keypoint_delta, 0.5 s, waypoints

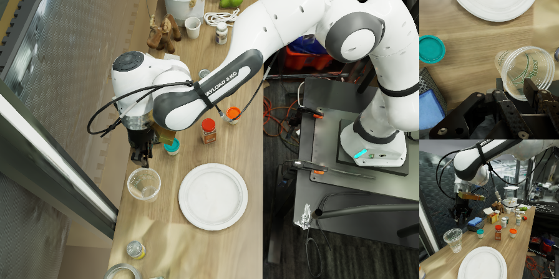R -177 936 386, -1 96 -27, -17 -27 -95, 29. Camera 1105, 0 90 43, 100 0 0

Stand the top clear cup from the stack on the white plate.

R501509497491498498495506518
